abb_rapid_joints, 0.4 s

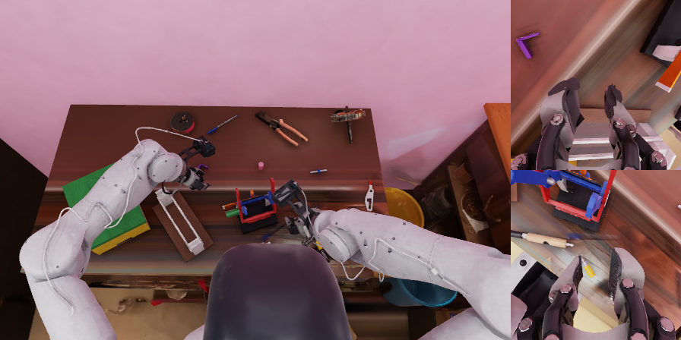R joints 72 -63 -66 -130 48 11 11, 394 -105 192, 46 36 -81, 64 -77 2, 31. L joints -6 -52 10 -72 -10 -15 -57, 538 165 95, 16 -38 -91, -70 -69 17, 26. Camera 78 14 1111, 45 -2 -90, -1 -100 1
T_ROB_R: MoveAbsJ [71.9,-63.3,-66.1,-129.8,47.7,11.0,10.9], vmax, fine, tool0;
T_ROB_R: g_MoveTo 30.7;
T_ROB_L: MoveAbsJ [-6.0,-51.6,10.0,-71.6,-9.7,-15.3,-56.9], vmax, fine, tool0;
T_ROB_L: g_MoveTo 26.4;

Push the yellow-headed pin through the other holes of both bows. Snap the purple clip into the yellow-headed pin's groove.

T_ROB_R: MoveAbsJ [67.4,-61.6,-75.7,-130.8,30.9,2.0,6.7], vmax, fine, tool0;
T_ROB_R: g_MoveTo 31.5;
T_ROB_L: MoveAbsJ [-5.2,-56.4,11.3,-64.0,-7.6,-6.6,-55.8], vmax, fine, tool0;
T_ROB_L: g_MoveTo 26.9;
